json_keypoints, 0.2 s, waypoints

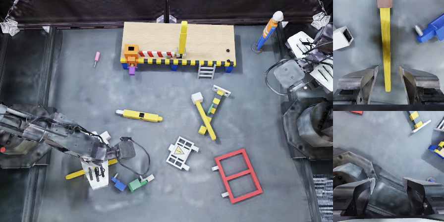R 93 -326 211, 1 1 -100, 88 47 1, 47. L -106 239 33, -10 21 -97, -96 -29 3, 32. Camera -177 20 787, 31 -1 -95, -3 -100 0
{"right": {"points": [92.1, -326.8, 331.4, 63.2, -342.0, 211.1, 122.6, -310.2, 211.7]}, "left": {"points": [-94.9, 213.8, 150.2, -131.4, 231.0, 34.2, -81.2, 246.2, 32.5]}}

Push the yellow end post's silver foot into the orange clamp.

{"right": {"points": [92.1, -326.7, 331.5, 63.2, -342.0, 211.2, 122.8, -310.1, 211.8]}, "left": {"points": [-82.5, 182.6, 163.9, -116.7, 205.8, 48.0, -64.1, 217.8, 47.4]}}
